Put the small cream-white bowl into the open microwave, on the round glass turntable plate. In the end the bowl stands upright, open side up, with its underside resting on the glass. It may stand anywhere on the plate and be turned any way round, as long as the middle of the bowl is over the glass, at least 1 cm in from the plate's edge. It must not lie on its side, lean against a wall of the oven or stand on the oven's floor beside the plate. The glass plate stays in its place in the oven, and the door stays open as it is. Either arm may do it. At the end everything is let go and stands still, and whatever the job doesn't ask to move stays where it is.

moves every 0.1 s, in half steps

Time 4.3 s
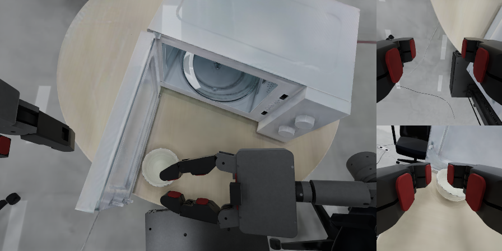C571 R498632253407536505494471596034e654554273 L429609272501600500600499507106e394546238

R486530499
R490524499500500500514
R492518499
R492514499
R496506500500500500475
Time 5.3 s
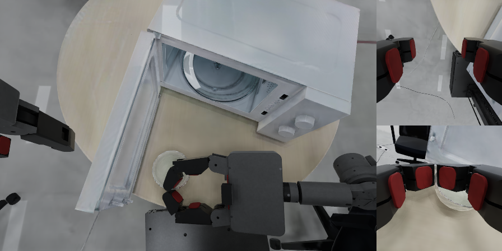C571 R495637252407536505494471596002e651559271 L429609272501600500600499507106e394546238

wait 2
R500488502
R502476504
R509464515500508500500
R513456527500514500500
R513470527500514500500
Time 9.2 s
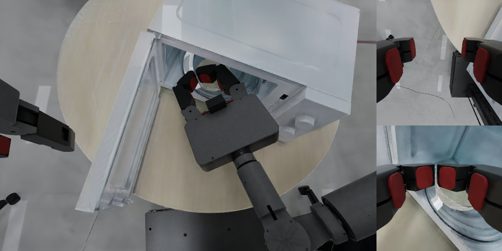C571 R517624332475536590588471537002e608569257 L429609272501600500600499507106e394546238

R500502500e496492504
hold
hold
hold
hold
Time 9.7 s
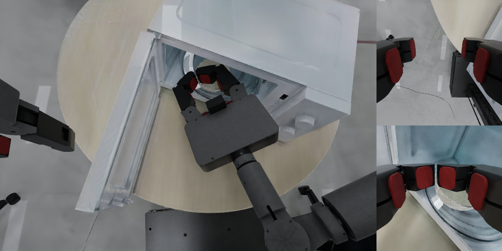C571 R517624331475536590588471537002e607568257 L429609272501600500600499507106e394546238

R500498500500500500539
R500498500500500500539
R498500500500500500523
hold
R500498500
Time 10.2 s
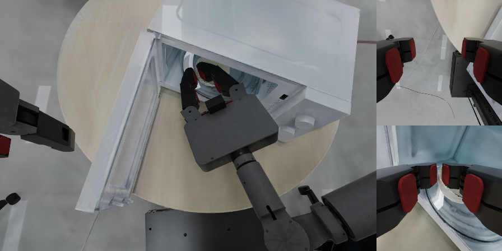C571 R516624332475536590588471537033e607568257 L429609272501600500600499507106e394546238

R500498500500500500518
R501492492502500502500
R502484484506498503507
R502476476510496505500
R501472470512496505500
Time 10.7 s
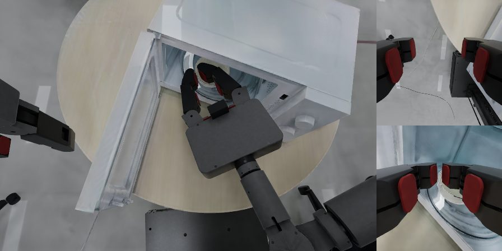C571 R516620328472531591588471537033e608570256 L429609272501600500600499507106e394546238

R499466448515494508513
R497460427517490508500
R491470407515488508540
R490480397515486508540
R490490419510488505540
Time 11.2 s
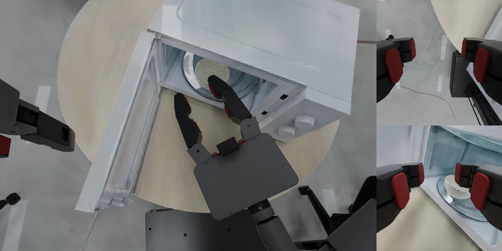C571 R515613307462516591586471542085e607576251 L429609272501600500600499507106e394546238

R493492449506494503531
R498494480502498502512e506520484
R499498494e509514493
hold
hold
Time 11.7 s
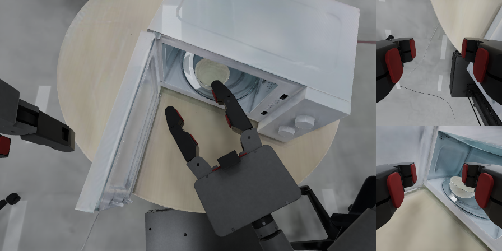C571 R514612302459514590586472543106e608579248 L429609272501600500600499507106e394546238

hold
hold
hold
hold
hold
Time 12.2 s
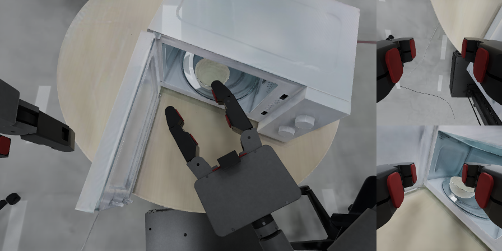C571 R514612302459514590586472543106e608579248 L429609272501600500600499507106e394546238

hold
hold
hold
hold
hold
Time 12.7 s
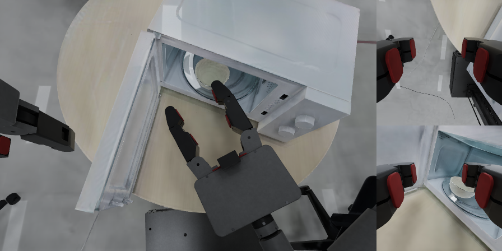C571 R514612302459514590586472543106e608579248 L429609272501600500600499507106e394546238

done
